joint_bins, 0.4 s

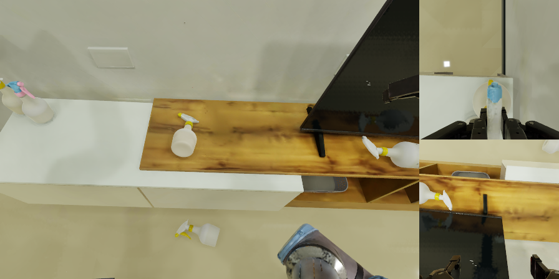R joints 45 -128 110 -95 -71 -41, 370 -412 859, 49 -3 -87, 1 100 -3, 88. L joints 111 -42 43 -92 -90 115, 712 760 610, 2 0 -100, 100 -6 2, 19. Camera 74 9 1187, 53 -4 -85, -4 -100 2

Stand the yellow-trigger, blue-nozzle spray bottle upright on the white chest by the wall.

128 128 128 128 128 128 255 128 128 128 128 128 128 0
